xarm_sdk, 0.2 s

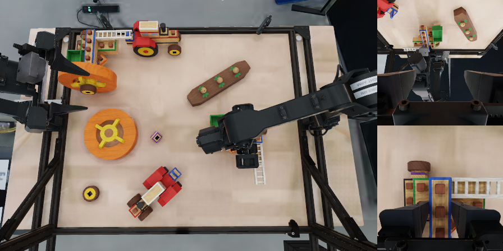R -74 -212 99, 1 -33 -94, -100 -3 0, 31. L -7 201 362, 2 -77 -64, 100 2 1, 71. Camera -172 -22 805, 20 0 -98, -1 -100 0
right.set_servo_cartesian([-74.0, -211.6, 99.2, -179.8, -19.6, -88.4])
right.set_gripper_position(335)
left.set_servo_cartesian([-6.7, 201.1, 362.2, 179.5, 50.0, 90.8])
left.set_gripper_position(753)

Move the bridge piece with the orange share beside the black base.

right.set_servo_cartesian([-74.0, -211.5, 96.2, -179.9, -19.7, -88.3])
right.set_gripper_position(0)
left.set_servo_cartesian([-6.6, 201.2, 362.1, 179.6, 49.9, 90.9])
left.set_gripper_position(770)
